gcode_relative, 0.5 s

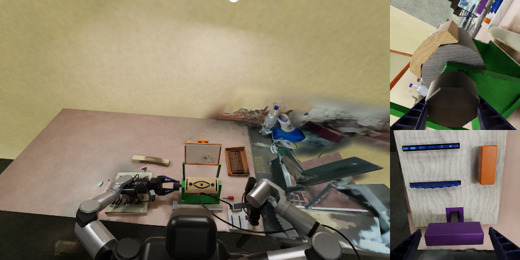R 266 -340 63, -1 0 -100, 100 -2 -1, 80. L 405 72 105, 0 -100 1, -45 -1 -89, 54. Camera -91 -22 1077, 70 -1 -71, 2 -100 3

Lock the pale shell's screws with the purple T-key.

T1 G91 G1 X0.1 Y0.0 Z0.4 A0.1 B0.1 C-0.1 S43.8
T2 G91 G1 X0.0 Y0.0 Z0.0 A0.0 B0.0 C0.0 S29.7
